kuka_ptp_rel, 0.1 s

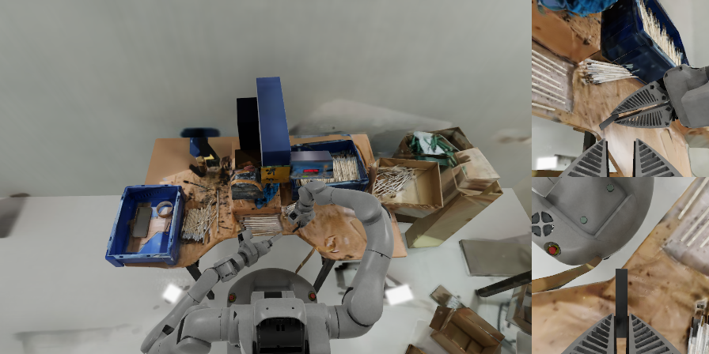R joints 34 -26 -138 -84 25 -3 50, 529 -149 40, 1 2 -100, 76 64 2, 10. L joints 89 42 15 -138 -104 23 37, 425 -26 137, 59 -64 -50, 0 -62 79, 25. Camera -131 34 1445, 56 -1 -83, -2 -100 0

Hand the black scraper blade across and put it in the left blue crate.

R: PTP_REL {A1 0.47, A2 -1.54, A3 -0.21, A4 -0.33, A5 -1.14, A6 2.77, A7 -1.00}
R: GRIP(6.3)
L: GRIP(26.5)
